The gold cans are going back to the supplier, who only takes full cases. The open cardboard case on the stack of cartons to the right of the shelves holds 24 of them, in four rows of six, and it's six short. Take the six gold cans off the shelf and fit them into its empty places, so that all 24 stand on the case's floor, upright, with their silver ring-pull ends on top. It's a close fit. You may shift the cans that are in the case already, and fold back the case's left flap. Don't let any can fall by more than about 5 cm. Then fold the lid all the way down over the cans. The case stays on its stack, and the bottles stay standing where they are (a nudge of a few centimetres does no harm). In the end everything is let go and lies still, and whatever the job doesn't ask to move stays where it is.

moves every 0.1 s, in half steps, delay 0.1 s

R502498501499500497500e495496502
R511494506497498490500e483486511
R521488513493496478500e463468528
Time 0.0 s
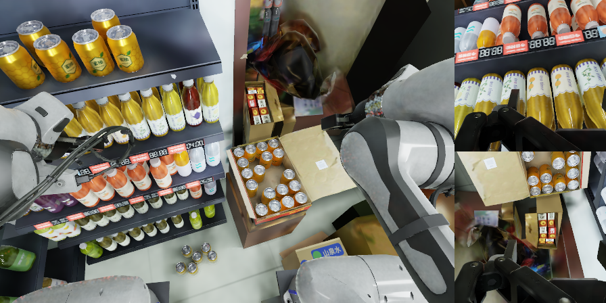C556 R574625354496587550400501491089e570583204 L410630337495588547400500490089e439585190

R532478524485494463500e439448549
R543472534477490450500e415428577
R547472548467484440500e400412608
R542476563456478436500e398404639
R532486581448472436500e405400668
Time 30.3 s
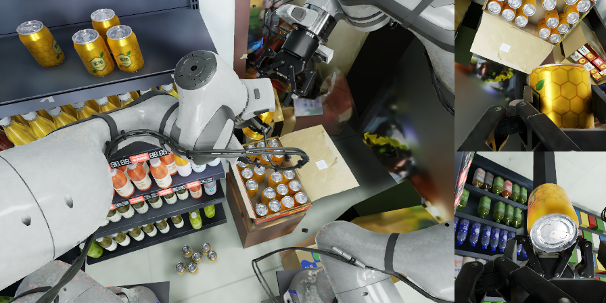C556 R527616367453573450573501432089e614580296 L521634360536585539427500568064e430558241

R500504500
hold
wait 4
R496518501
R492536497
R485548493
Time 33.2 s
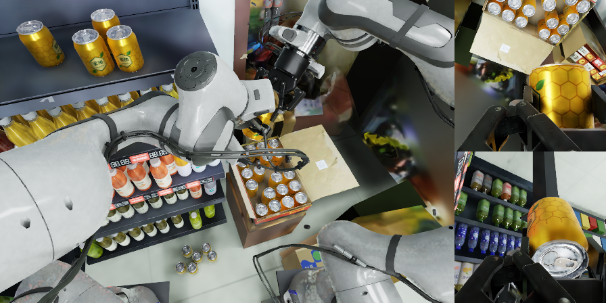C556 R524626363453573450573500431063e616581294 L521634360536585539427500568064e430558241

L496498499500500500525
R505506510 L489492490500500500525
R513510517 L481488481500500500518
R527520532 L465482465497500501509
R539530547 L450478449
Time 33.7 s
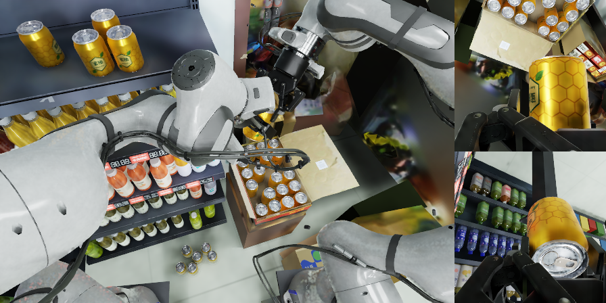C556 R525629364454574451573500432063e617581295 L520631359537584540427500568089e428558237

R546552556498508499490 L420472443498498499500
R550570559499516496490 L398464440503496497500
R545600555501528492490 L371460444506494494500
R541624548503538486490 L352458445511494491500
R535648533501546484490 L338458453514496490500
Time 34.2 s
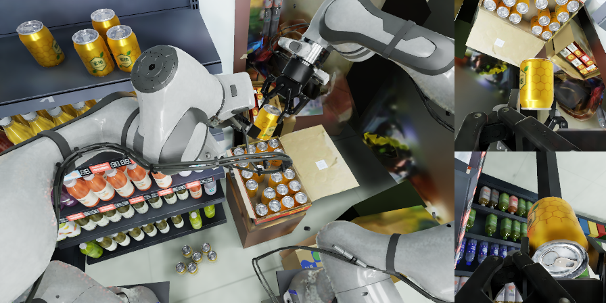C556 R533644375451576457565499424063e619584296 L505621353537581546423499564089e420564223

R537660523499552478490 L335460457517496489500
R537666517500556477490 L336462459517496489500
R539670515498556474490 L340464460517496489500
R543672517499558472490 L342466461516498491500
R545674517500558470490 L343466464516498491500
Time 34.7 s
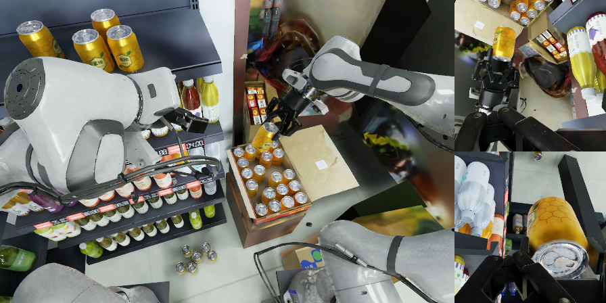C556 R537675381447581475537496407063e621585295 L474609350540571558418499557089e409577203

R546674520498558468490 L347466467516498491500
R545674522498556468490 L350464470516498491500
R543672523499556466490 L353466473518498491500
R542670525501556466490 L354466476518498491500
R541668522501558466490 L357468485516498491500
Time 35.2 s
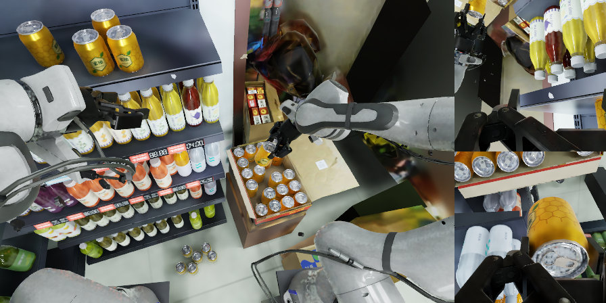C556 R541709385452588493503493400063e616587303 L444598347540560569414500550089e406592189

R543666523501558466490 L358468496516498491500
R542660520500556468490 L365468524513500492500
R538652519502554469490 L369470549511502493500
R530632517503550473490 L401482580505504498500
R525616519501544477490 L427494608501506503500
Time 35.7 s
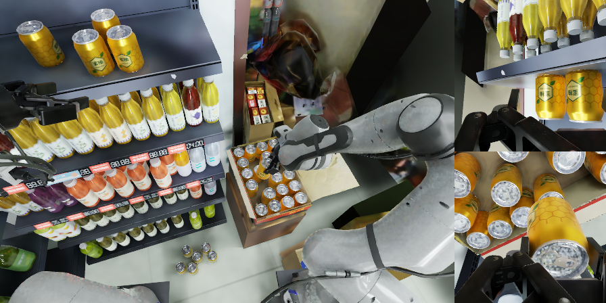C556 R545742386467594506470496405063e603593321 L417590348540548578411502545089e403596187

R522588522502536482490 L459504615498508506500
R521568524501530485490 L477512612496508507500
R524538523501522490490 L488514585496506507500
R526516522501516492490 L493514557496506507500
R527500520502512494490 L495512534498506506500
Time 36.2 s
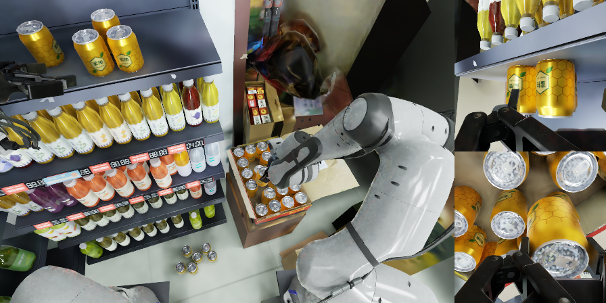C556 R544756386474596510458498409063e589599332 L412589362541549577411502546089e397588197

R528494516502512494490 L495510521498506506500
R527492513501510496490 L498510518501506504500
R524492510499510496490 L499512516499506504500
R520492509499508496490 L501512515499506504500
R513492506499506496490 L504508514
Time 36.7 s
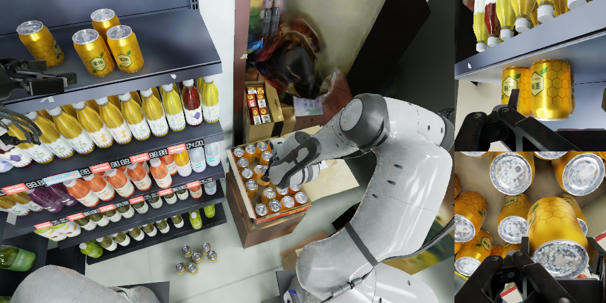C556 R547756388476596512454500411063e588600332 L411590364541549577412500547089e397586199

R508490503 L503502510
R503492499 L502500505
R501494496
R503496492 L499498496
R503500491 L499498496
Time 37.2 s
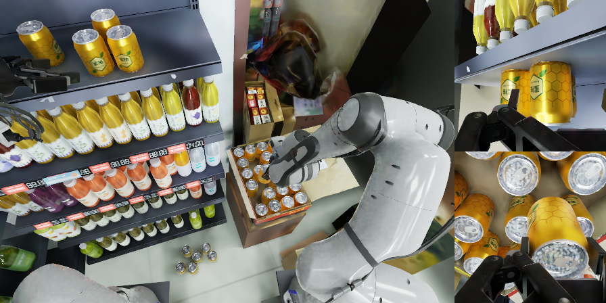C556 R547755390477597513453501412063e586599332 L411591365542550576412500548089e396584201

R503500491 L500500494
R503500492 L502500494
R502500494 L502500494
L502500494
L502500494
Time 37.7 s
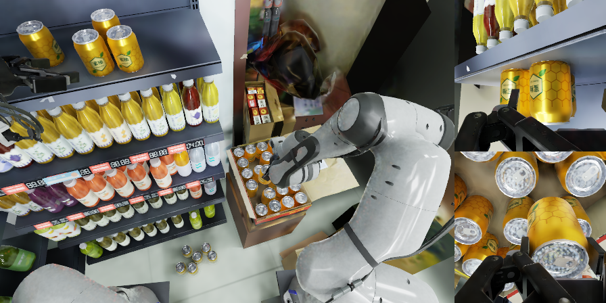C556 R548755389478597513453500412063e586599332 L411591365541550576412500548089e396584201

L502500494
L502500494
L502502494
L501502496
L501504496
L501504496
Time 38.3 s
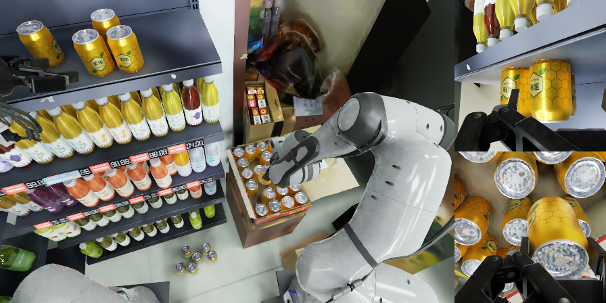C556 R548755388478597512453500412063e586598332 L411590365542550576412500548089e396585201

L503504499
hold
hold
hold
hold
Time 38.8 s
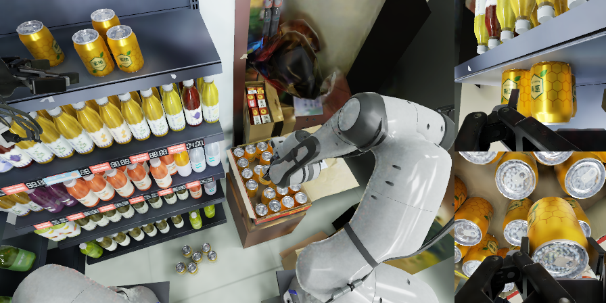C556 R548755388478597512452500412063e586598332 L411591365542550576412500548089e397585200

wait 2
L486498504500488500500
L472498507500476500500
L452500516501458498500
L439502524500444500500
L430506531498434499500
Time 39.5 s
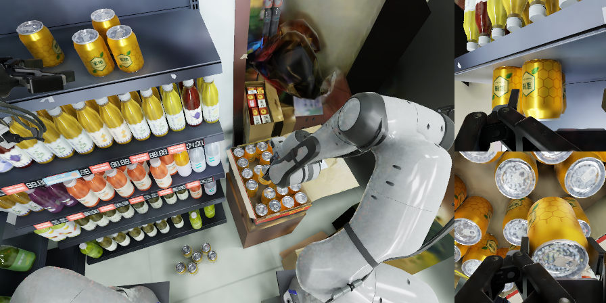C556 R548755388478597512453500412063e586598332 L407589365532548582407500536089e404583199

L425510534496430501500
L420510536496430501500
L418510537496430501500
L426506536497438501500
L434504532497446501500
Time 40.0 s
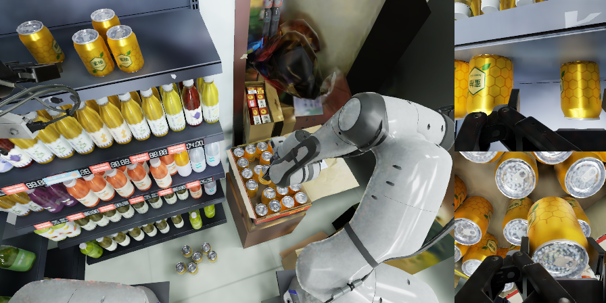C556 R548755388478597512453500412063e587598332 L394590368497550587400501496089e423575201

L455502527499464502500
L471498522500478500500
L484492516502488501500
L491488514504494501500
L494484513504494501500
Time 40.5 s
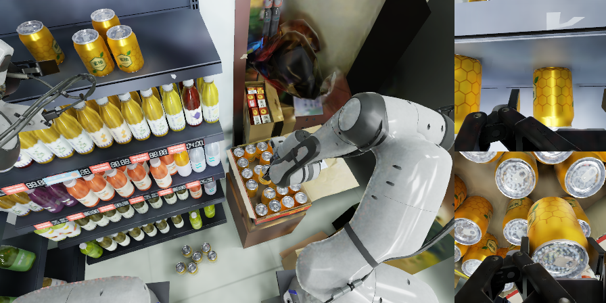C556 R548755388478597512453500412063e587598332 L389592370485551585402500482089e434570207

L494486513
L496490511
L497492509
L497494508
L496496505
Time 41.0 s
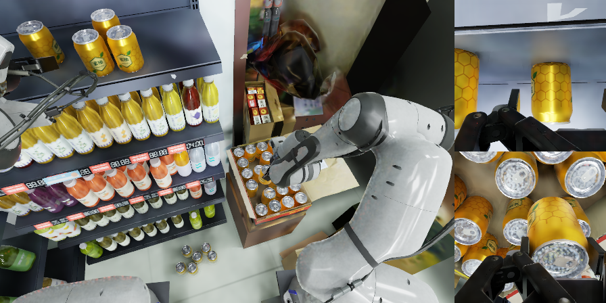C556 R548755388478597512453500412063e587598332 L389591371483550585402500480089e434569208

L497498501
hold
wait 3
R500510500 L498504512
R500520500 L495510526
R500528500 L489518551
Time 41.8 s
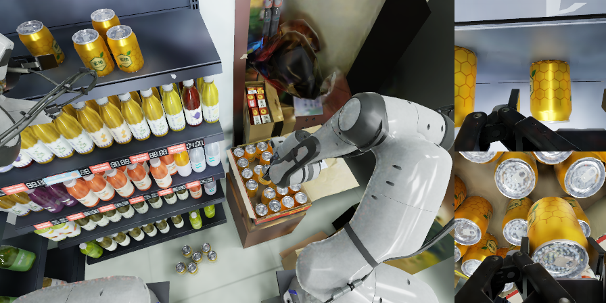C556 R548755388477597512453500412063e587599332 L388590372482550585402500480089e433568211

R501534504 L486526573
R503528510 L484528590
R504520512 L485528599
R504512514 L487524595
R504508514 L486518586
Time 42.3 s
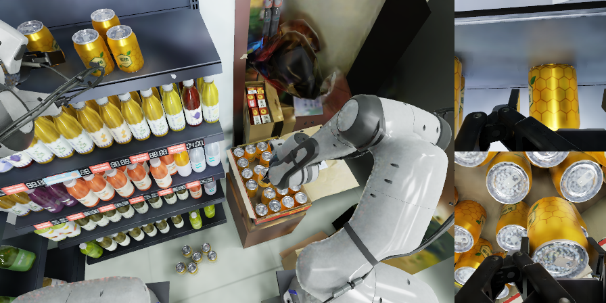C556 R547759387477597510453498412063e587601333 L386595385481550584402498479089e431563222

R504506512 L489512570
R504506512 L491506556
R503510510 L494500536
R500514506 L497498520
R499522504 L499496510
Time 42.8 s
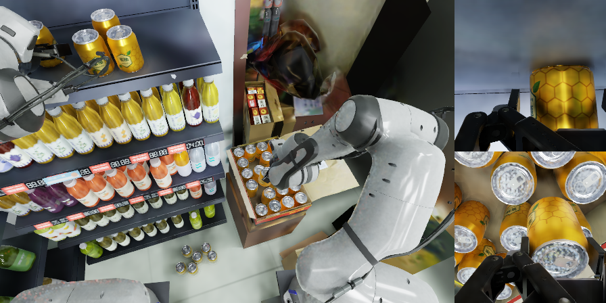C556 R548760388478597511453500412063e586603334 L384598394481551584402498479089e428559232

R499528504 L501496504
R499538504 L503496503501504496460
R499544504 L503498503501504496460
R499554504 L504498501501504498460
R499562504 L502500501500504500460
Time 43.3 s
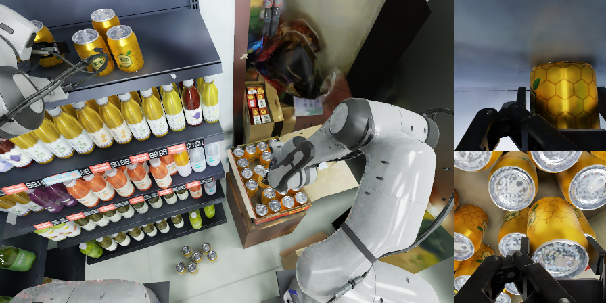C556 R548765388478597512453500412063e585608337 L384597394482550585402501479066e427559233

R498570506 L501500498500502500460
R499576504 L501500498500502500460
R496574505 L501500498500502500460
R496572505
R498560506 L501490498
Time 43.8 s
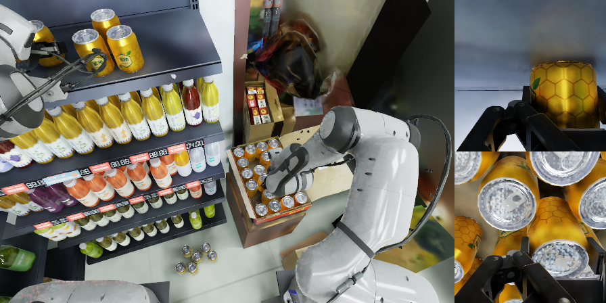C556 R548777388478597511453500412063e584617340 L384597395484550585402501481066e426559233

R498548506 L501478496
R500530506 L503464486
R500516506 L506448477
R498506506502500501514 L514448448
R499506504502500501512 L520454422
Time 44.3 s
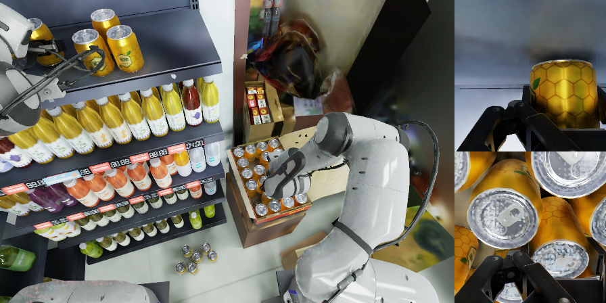C556 R548783389477597512453500411066e583623342 L385593393485550585402501482066e427561228

R498506499500500500512 L528468391
R499506497499500502505 L534482368
R500490494 L540492345
R501472490 L545496330
R502438488 L549498320501494503490
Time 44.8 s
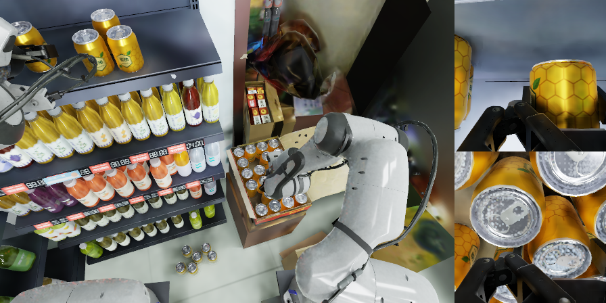C556 R548783389477597513454501411075e584622342 L389590376486551585401501483066e431568212

R503406484 L549500318501494503490
R502364482 L570508332499496504490
R502332475 L588518348499500504490
R505308468492488504500 L615530387494508506490
R505296460489474507500 L630540417491514508490
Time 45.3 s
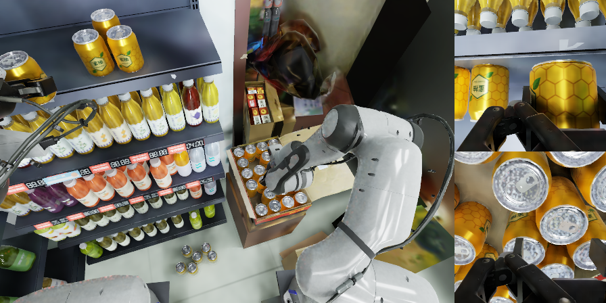C556 R546765392475596515454502411075e589610335 L403591350490553584401500488066e438587188

R509292455490462511500 L639546450489518507490
R519294451492456512500 L646548474488520504490
R522302448492452512514 L647548489486522504490
R519310450494450511514 L649548498486524504490
R510316453494450511512 L645546503484522503490
